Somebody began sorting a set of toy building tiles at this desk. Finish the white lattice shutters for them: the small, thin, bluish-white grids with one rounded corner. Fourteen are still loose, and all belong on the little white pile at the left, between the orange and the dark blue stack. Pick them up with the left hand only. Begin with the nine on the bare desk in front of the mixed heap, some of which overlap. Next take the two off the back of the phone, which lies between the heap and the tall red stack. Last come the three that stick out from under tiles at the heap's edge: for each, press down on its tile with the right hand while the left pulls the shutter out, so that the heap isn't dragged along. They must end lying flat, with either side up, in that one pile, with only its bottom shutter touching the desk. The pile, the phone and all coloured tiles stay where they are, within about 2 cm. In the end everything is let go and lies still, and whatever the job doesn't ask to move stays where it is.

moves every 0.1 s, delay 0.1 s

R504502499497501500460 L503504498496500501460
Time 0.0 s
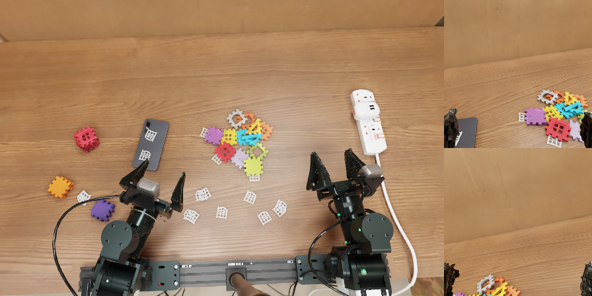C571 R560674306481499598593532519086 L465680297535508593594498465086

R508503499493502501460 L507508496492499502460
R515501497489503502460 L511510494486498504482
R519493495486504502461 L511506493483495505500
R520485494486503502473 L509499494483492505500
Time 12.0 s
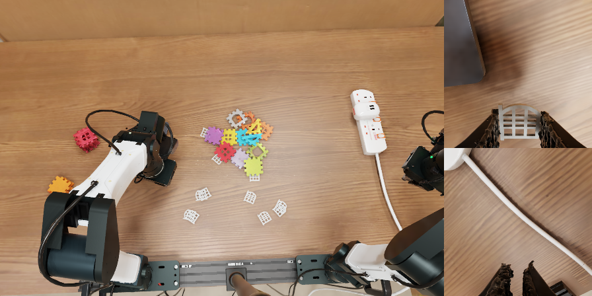C571 R612696295499600499578500437006 L453719301503600498595496469027

L459488522505513500500
L458489519505513500500
L457489516505513501500
L456489513505513501500
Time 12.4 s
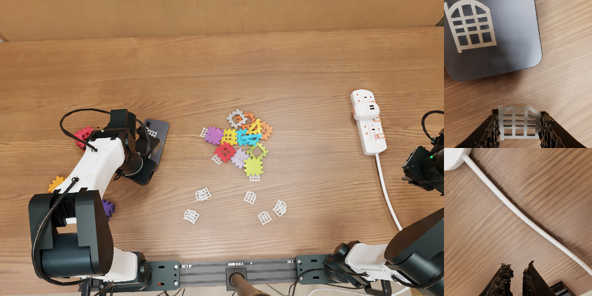C571 R612696295499600499578500437006 L440719302504600497592495461027

L455489510505512502500
L454489507505512502500
L454489504505512503500
L454489501505511503500
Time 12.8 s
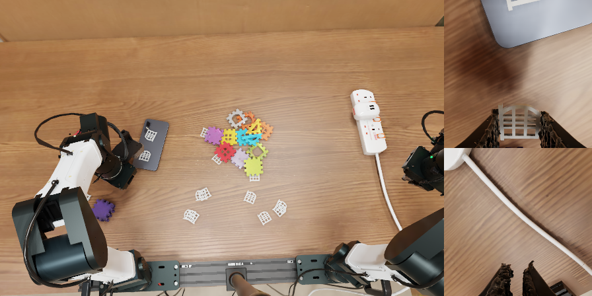C571 R612696295499600499578500437006 L428719299504600497589495454027

L454489498505511503500
L454489494505511503500
L456489491505510504500
L468489496504509504500
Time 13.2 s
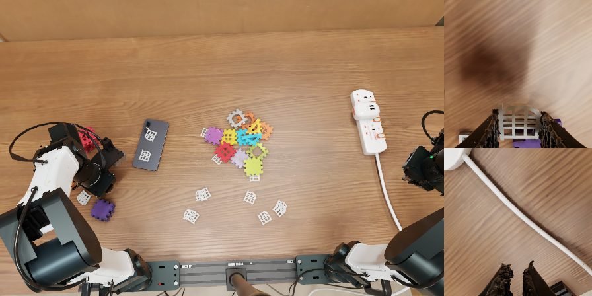C571 R612696295499600499578500437006 L415719294504600497585495448027

L472489495504508503500
L473489495504507503500
L472490493504505503500
L477490497504504503500
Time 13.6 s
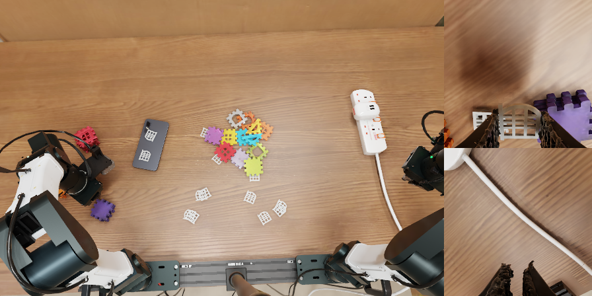C571 R612696295499600499578500437006 L408719289504600496582495444027

L480490498504504503500
L482491498504503503500
L482491498504503503500
L483491498504502503500
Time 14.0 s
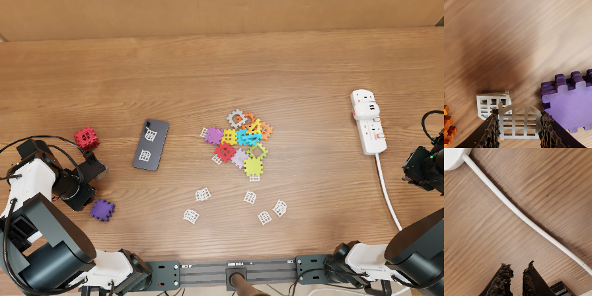C571 R612696295499600499578500437006 L405719286504600496581495441027

L483491500504502504500
L483492500504502504500
L483493501504501504500
L484492502504501504500
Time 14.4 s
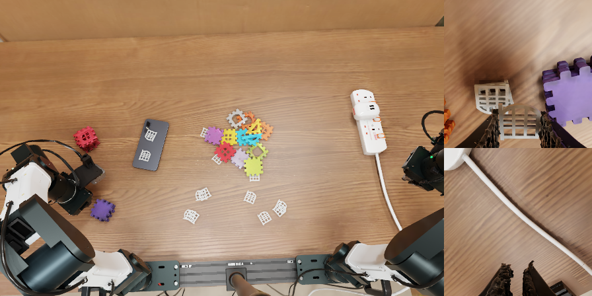C571 R612696295499600499578500437006 L403720284504600496580494440027

L486492503504501504500
L488492504504501504500
L488492505504500504500
L488491505504500504500
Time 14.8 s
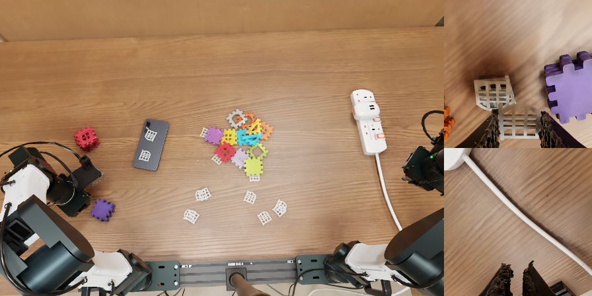C571 R612696295499600499578500437006 L402720284504600496579495439027

L488491505504499504500
L490491506504500503500
L492492506503500503500
L494494506
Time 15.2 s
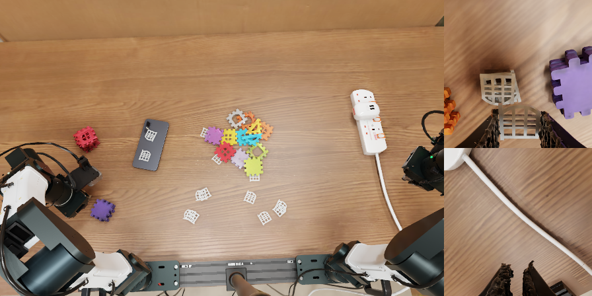C571 R612696295499600499578500437006 L401719283503600498580497439027

L494495506
L495495505
L496496504
L498498502
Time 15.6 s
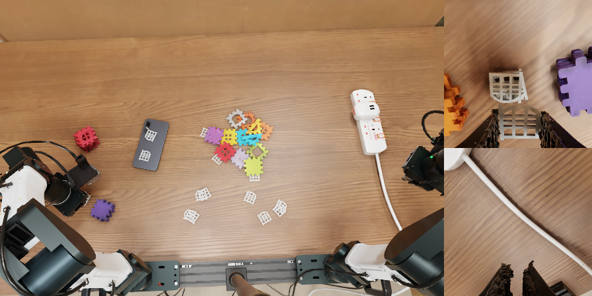C571 R612696295499600499578500437006 L399718285501600499579499439027

hold
hold
hold
L501505504
L501508508500501499500
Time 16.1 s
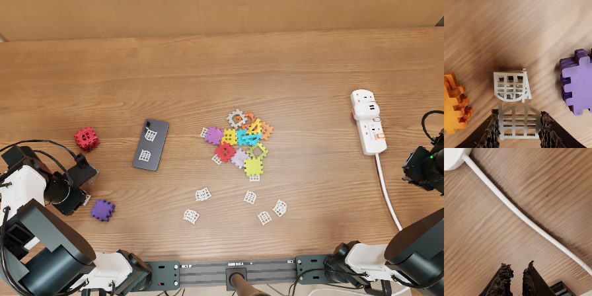C571 R612696295499600499578500437006 L399718285500600500579500439027

L502511510499502499500
L504514508498502498500
L506515507498502497500
L506513505498502497500
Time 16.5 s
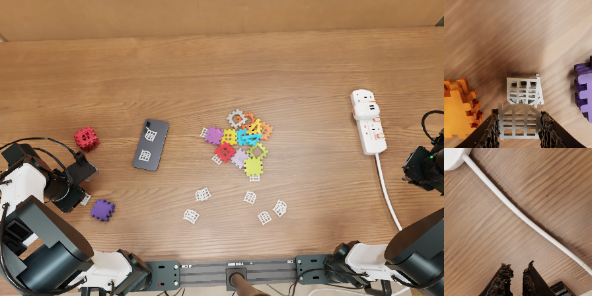C571 R612696295499600499578500437006 L397719287499600502579502439027

L506514504498501498500
L506515503498501498500
L508517501497501497500
L509516498496501496500
